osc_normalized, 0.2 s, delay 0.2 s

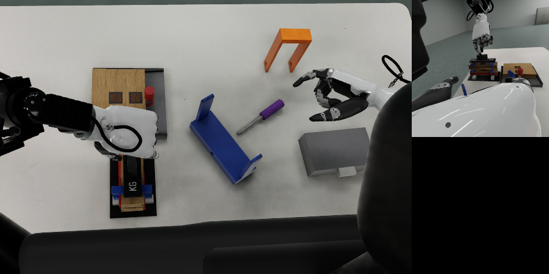R 367 -132 206, -25 96 -8, 96 24 -11, 71, tips -35 98 226, -26 184 201, -40 120 159, -60 125 150, -80 130 142. L 284 195 138, -14 -3 -99, 3 -100 3, 37, tips 36 119 224, 31 172 207, 41 123 159, 61 128 151, 82 134 144. Camera 5 181 879, 39 -16 -91, -6 -99 14

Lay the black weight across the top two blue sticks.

[0.000, 0.000, 0.000, 0.000, 0.000, 0.000, -0.58, 0.000, -0.006, 0.000, 0.000, 0.000, 0.000, 0.000, 0.000, 0.000, 0.000, 0.000, 0.000, 0.000, 0.000, 0.000, 0.002, 0.038, 0.065, 0.000, 0.000, 0.000, 0.08, 0.000, 0.000, 0.000, 0.000, 0.000, 0.000, 0.000, 0.000, 0.000, 0.000, 0.000, 0.000, 0.000, 0.000, 0.000]
